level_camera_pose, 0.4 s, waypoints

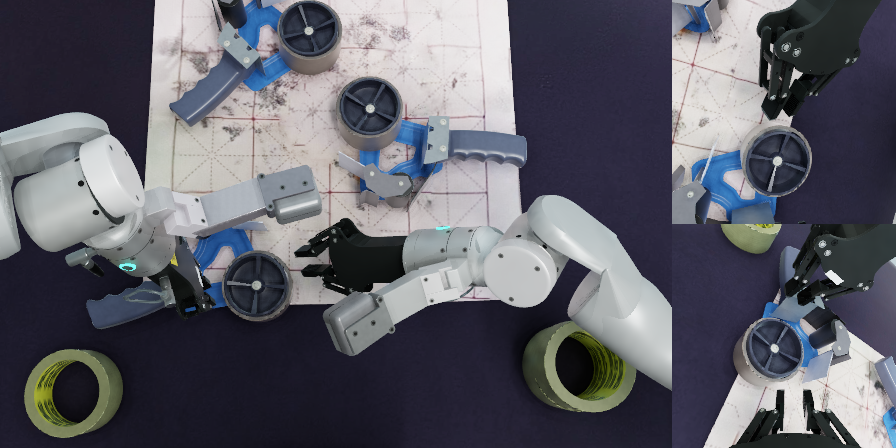R -40 736 110, -79 60 8, -30 -50 81, 16. L -158 727 73, 16 97 -20, 33 -24 -91, 15. Camera 828, -1 98 20, 100 1 0
R490684278421560508470450581016 L461682268516597480533476409015

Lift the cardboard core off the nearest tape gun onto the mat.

R490687277421560508470450581015 L461685268516597480533476409015
